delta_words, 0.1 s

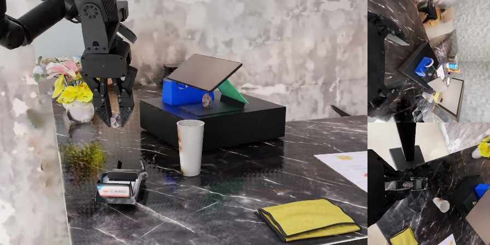R -136 227 877, 4 93 37, 100 0 -10, 22. L -177 142 1548, 76 58 -28, -32 -2 -95, 103. Camera 416, 0 26 97, 100 1 0

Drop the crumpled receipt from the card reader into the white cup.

R right 5 away 3 tipaway 0 close 22
